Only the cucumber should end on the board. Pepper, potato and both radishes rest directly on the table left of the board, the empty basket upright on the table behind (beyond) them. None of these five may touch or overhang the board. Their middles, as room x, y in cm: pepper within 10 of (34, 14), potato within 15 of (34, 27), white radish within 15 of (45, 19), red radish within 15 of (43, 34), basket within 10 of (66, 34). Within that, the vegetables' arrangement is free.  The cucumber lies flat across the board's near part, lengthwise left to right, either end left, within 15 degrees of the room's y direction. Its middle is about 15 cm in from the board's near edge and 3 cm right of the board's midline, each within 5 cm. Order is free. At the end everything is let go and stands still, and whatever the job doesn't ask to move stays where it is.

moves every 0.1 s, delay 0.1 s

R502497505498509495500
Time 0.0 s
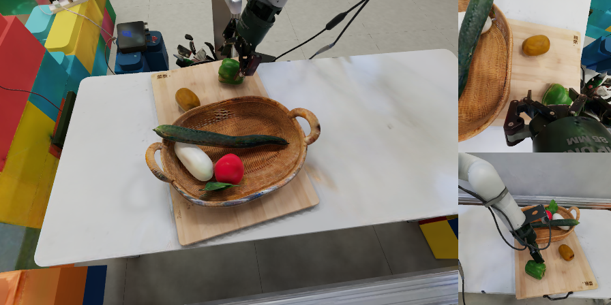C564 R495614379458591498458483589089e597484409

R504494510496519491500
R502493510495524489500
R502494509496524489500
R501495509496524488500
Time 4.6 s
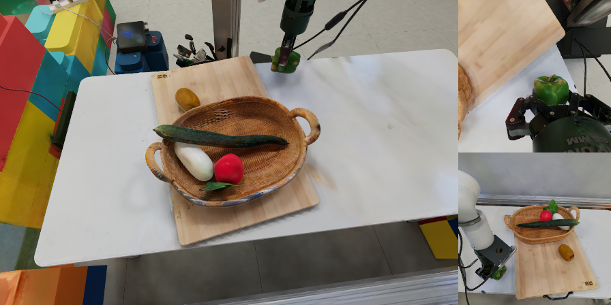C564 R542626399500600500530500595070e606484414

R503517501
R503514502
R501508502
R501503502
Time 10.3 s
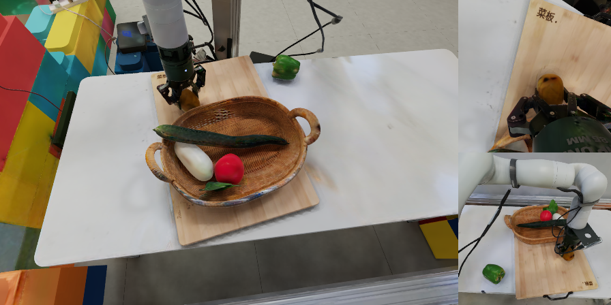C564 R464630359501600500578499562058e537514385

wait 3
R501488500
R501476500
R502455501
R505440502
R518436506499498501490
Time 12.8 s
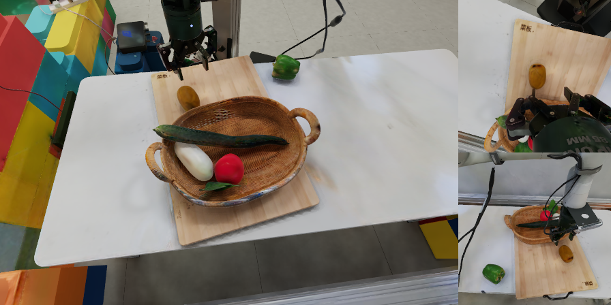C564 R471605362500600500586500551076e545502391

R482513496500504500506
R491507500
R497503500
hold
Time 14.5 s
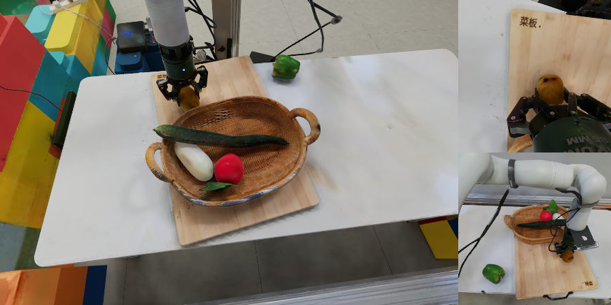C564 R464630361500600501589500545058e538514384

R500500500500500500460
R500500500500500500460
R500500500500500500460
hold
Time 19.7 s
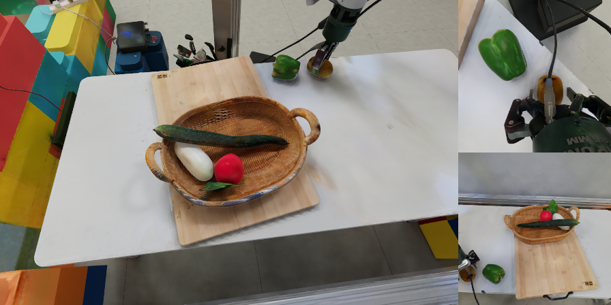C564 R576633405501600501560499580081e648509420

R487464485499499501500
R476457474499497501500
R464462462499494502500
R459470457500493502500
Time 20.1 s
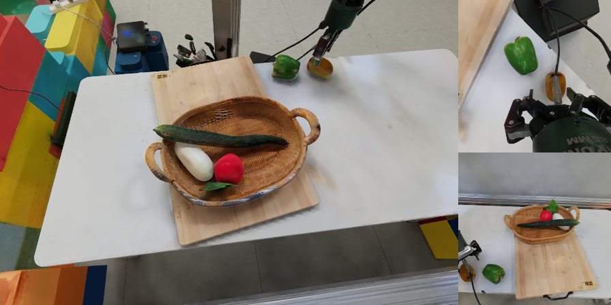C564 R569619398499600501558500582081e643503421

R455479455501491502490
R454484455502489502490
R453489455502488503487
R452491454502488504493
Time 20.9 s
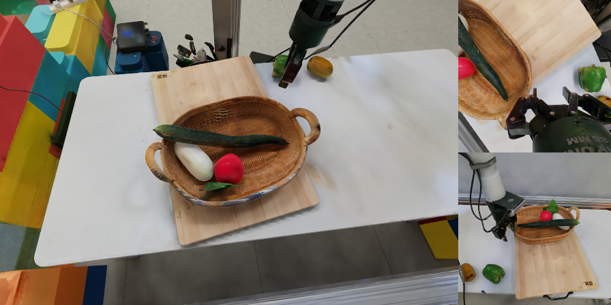C564 R532606360488599502528501596065e609494401

R451496454501487504500
R451495455502488503500
R450496455502489503500
R450497455501490503500
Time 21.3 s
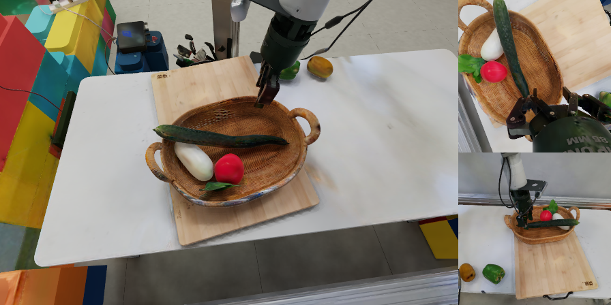C564 R513603341482598501509501600065e591497392

R454497458501492502500
R457497462501494502500
R467500473501496501500
R477502482501497500500
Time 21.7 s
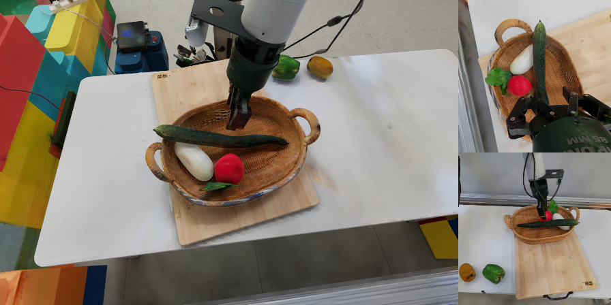C564 R496600324478598499497500600065e573504384

R488502493
R495501498
hold
hold
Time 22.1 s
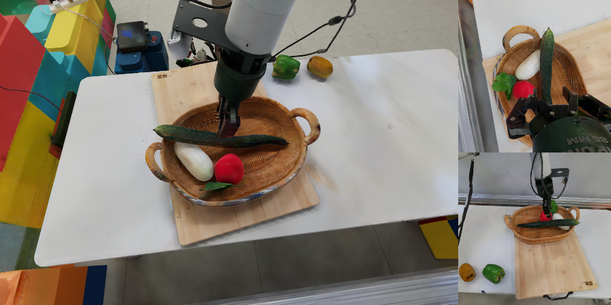C564 R492601321478598499495500600065e566508381

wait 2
R496512501
R493524501
R493530502
R495530501501501500500
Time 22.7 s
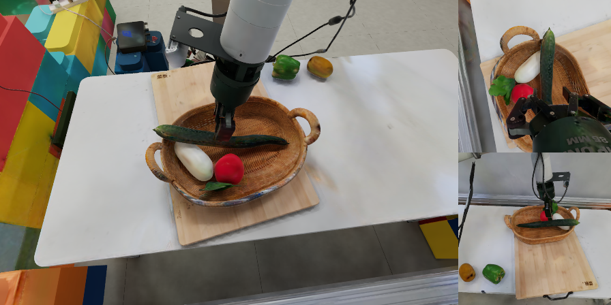C564 R490606321478597499496500600065e565509380

R496527500
R497525500
R497522501
R498520500
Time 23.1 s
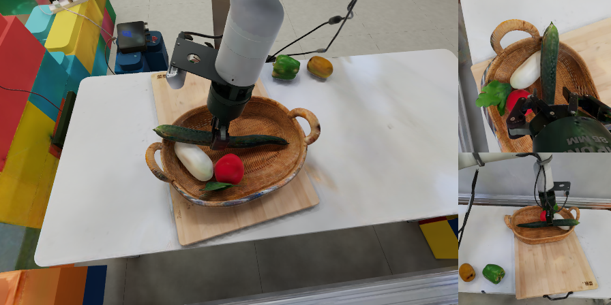C564 R487616321477597500497499600065e565513378

R500512500500500500460
R501505500500500500460
R501500499500499500460
R501500499500499500465
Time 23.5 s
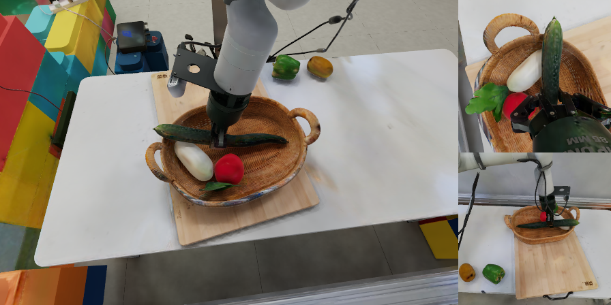C564 R487621321477597500497499600034e564514377

R501500499500500500468
R501500499500500500468
R501500499500500500468
hold
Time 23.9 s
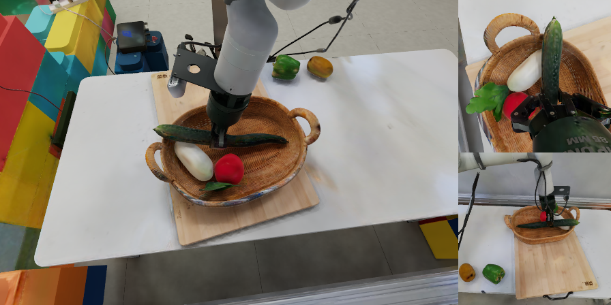C564 R487621321477597500496499600033e564514377

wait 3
R500488501
R500476502
R491463517499500499490
R484457532
R476467550499500496490
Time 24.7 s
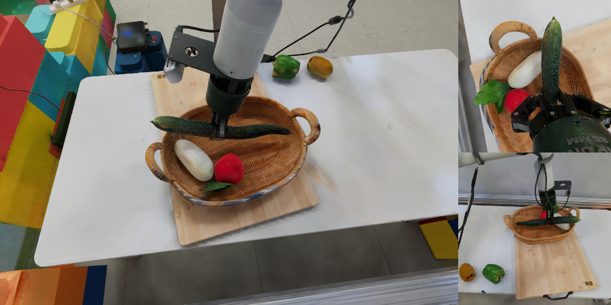C564 R486611325479598500495498600033e563510381

R475479559499499493490
R473494566500500491490
R473502565500499490490
R475517560500499491490
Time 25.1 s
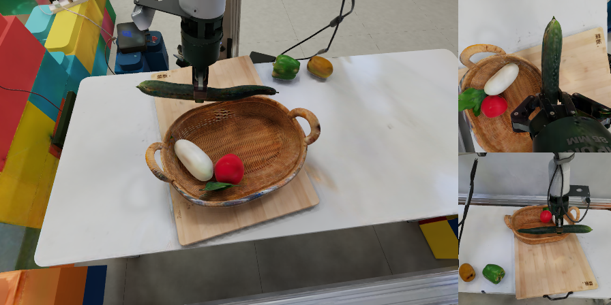C564 R476605348488599501491498600033e553498392

R476530557499500491490
R485542541500500493490
R490549528500501495490
R497541513
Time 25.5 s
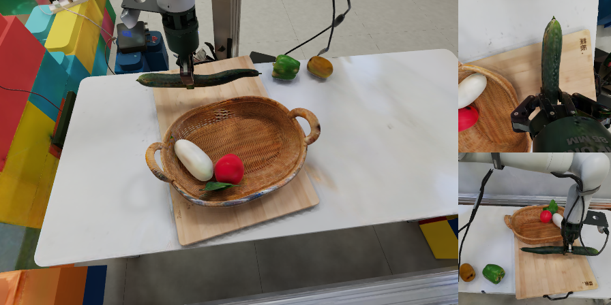C564 R468618367498600500490499599033e538497400

R500529507
R500518501
R500515501
R500508501
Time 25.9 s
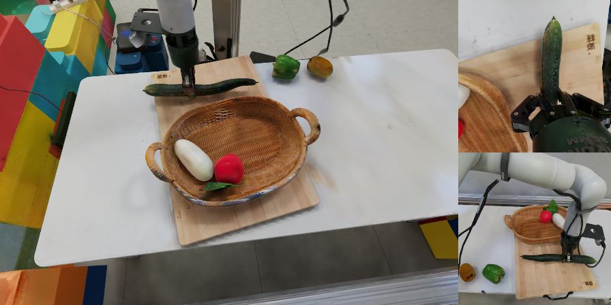C564 R467629369500600501490499599033e534500399

R500503501
hold
hold
R500501501500500500525
R500501501500500500525
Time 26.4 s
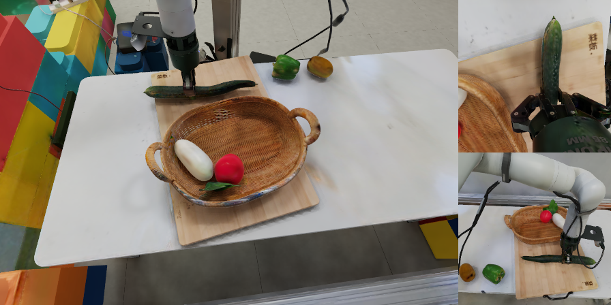C564 R467630369500600501490499599034e534501399

R500500501500500500520
R500500500500500500505
hold
hold
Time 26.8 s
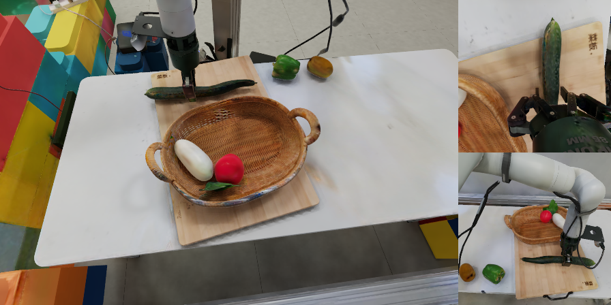C564 R467630369500600501490499599056e534501399

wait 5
R500490500
R500480500
R500464490499502501500
R502455481499504501500
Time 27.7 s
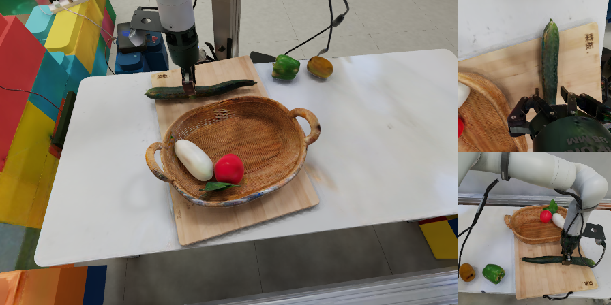C564 R468625369500600501491499600056e535499400

R504458466496511503505
R502477474496510503505
R505481472496512503500
R503486480497510502500
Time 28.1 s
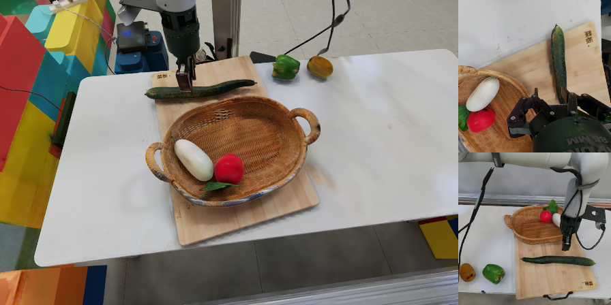C564 R470612358498600496505504600060e540497399

R505487472496512503506
R504493481497511502506
R505491474496513503500
R503493480496512502500
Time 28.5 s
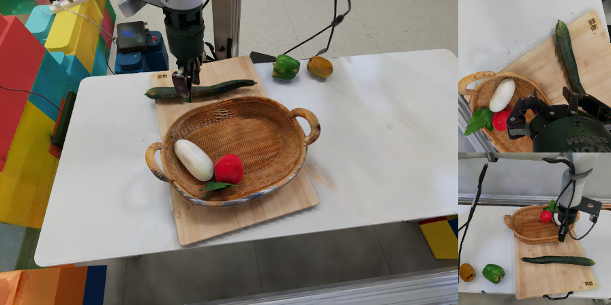C564 R472608349494599491523510597066e546497396

R505494473496514503507
R503496481497512502507
R505496474496513503500
R503497480497511502500
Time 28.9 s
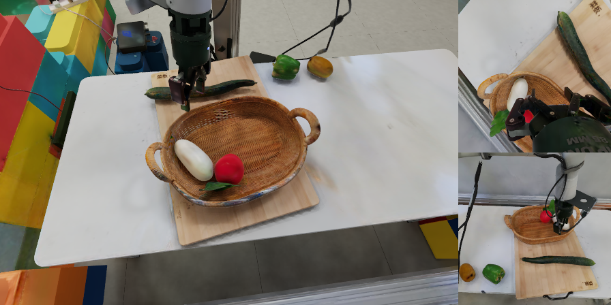C564 R474605339490599487541517590072e552499392

R506497474496512502505
R503498479496512502505
R505498474496513503500
R504498478497511502500
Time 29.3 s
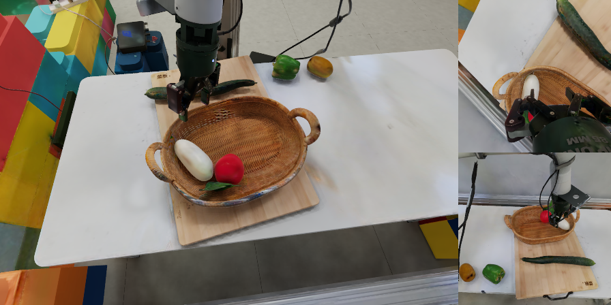C564 R476604329485597483557523579077e558501388

R507499469497512503500
R506499465496515503500
R506500471497509502500
R505501480499504502500
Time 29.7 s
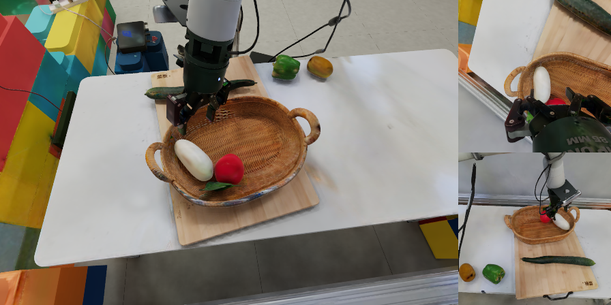C564 R478603317479596481570529566077e564506383

R502500484499505501500
R502500489
R501501496
hold
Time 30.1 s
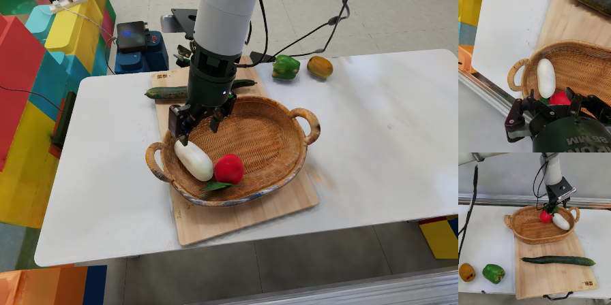C564 R479603312477595480573531562077e565510380

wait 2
R497509499
R495518498501498501500
R493530497
R493536495501498500500
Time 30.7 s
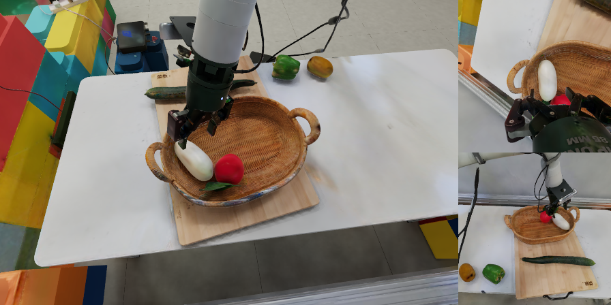C564 R478608311476595480571531563077e565511379

R494533496
R495526498
R495521497
R496521497
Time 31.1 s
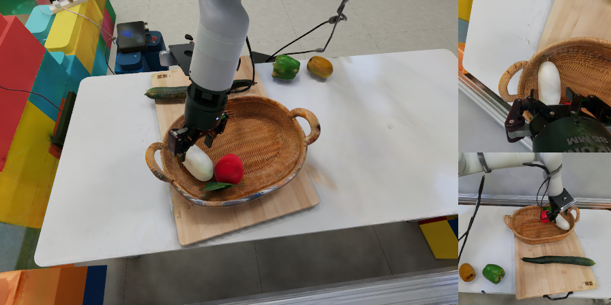C564 R475619309476595481570531564077e562517376

R497519497
R497517497
R498510498500500499460
R499504499500500499460
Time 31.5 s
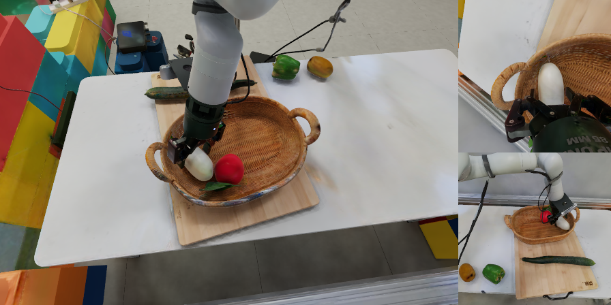C564 R474625308476595481570531564072e560520374

R500501500499500500460
R500501500499500500460
R501500500500500500460
R501500500500500500460
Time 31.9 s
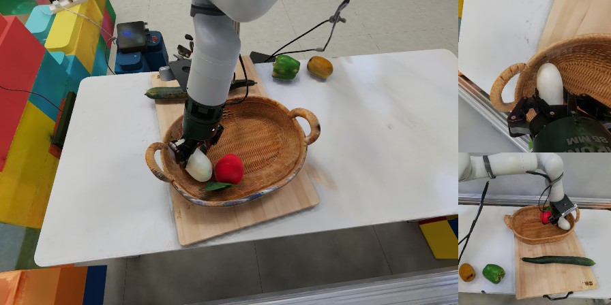C564 R473626308476595480571531564057e560520374

hold
hold
hold
hold
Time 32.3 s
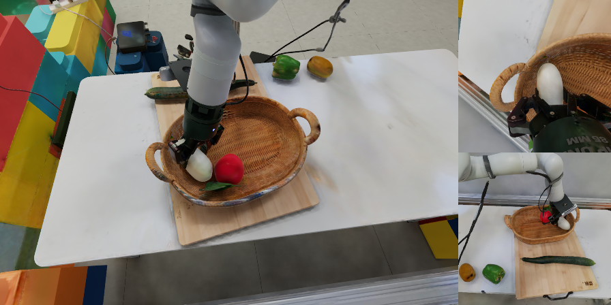C564 R473626308476595480571531564057e560519374

R502488502
R504476504
R513459510500497500490
R521448516500493501490
R531454522499488501490
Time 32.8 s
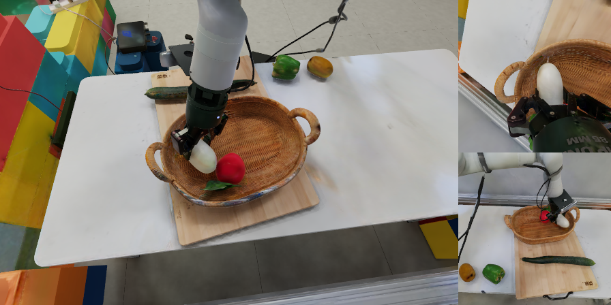C564 R477616312478596481568529567057e563514378

R526471516498490500490
R530476519498489499490
R523481514499490500490
R526483516499488500490
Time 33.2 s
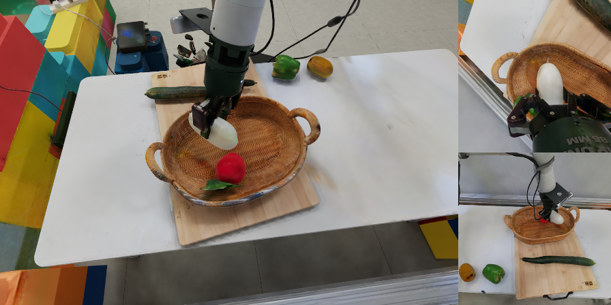C564 R488606320481595477556530577057e572500387

R525490515499487501490
R531490521499485500490
R527489517499487500490
R529490519499485500490
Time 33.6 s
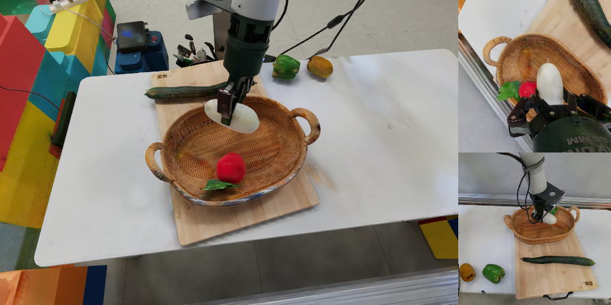C564 R499603328486595474540530587057e578491396

R525493516499486500490
R531494520499484499490
R524495516499486500490
R529496519499484500490
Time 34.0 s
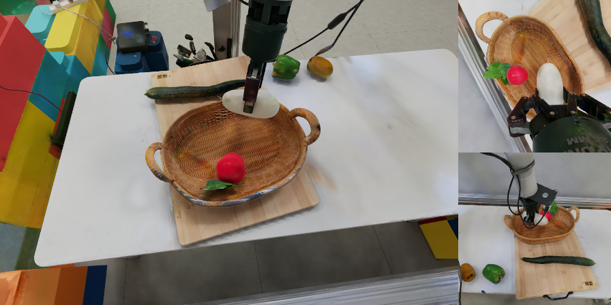C564 R511601336493595471519530594057e581484406

R523497515499486500490
R531497520499483499490
R523498515499486500490
R531500520499484499490
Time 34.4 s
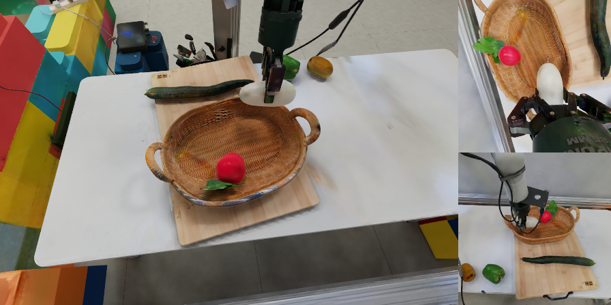C564 R522602343499595470497530595057e581478416

R522500515499487500490
R532502521500483499490
R522501514499486500490
R533507521499483499490
